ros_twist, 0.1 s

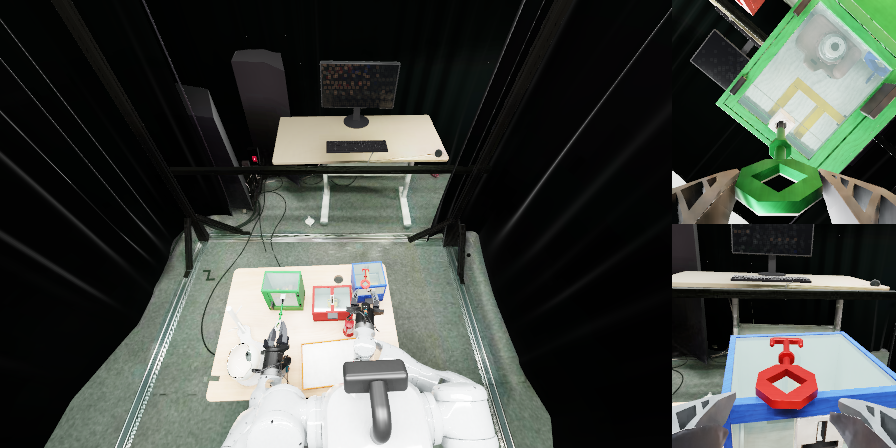R 468 -57 176, 98 -13 -16, -13 -99 0, 57. L 345 300 174, 100 -5 0, 4 76 -64, 42. Camera -57 72 1274, 64 -1 -77, -3 -100 -1

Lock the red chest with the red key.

right_twist: {linear: {x: 0.087, y: -0.010, z: -0.006}, angular: {x: -0.03, y: -0.44, z: 0.00}}
right_gripper: {position: 0.058}
left_twist: {linear: {x: 0.000, y: 0.000, z: 0.000}, angular: {x: 0.00, y: 0.00, z: 0.00}}
left_gripper: {position: 0.000}
